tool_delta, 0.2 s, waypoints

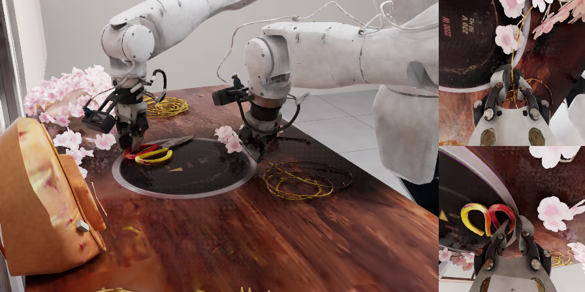R -203 426 1018, -2 100 -3, -79 0 61, 12. L 77 405 935, -10 94 34, 83 -10 54, 4. Camera 438, 0 38 92, 100 0 0

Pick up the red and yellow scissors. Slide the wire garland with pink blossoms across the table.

R499500501500500500488 L500500501500500500496
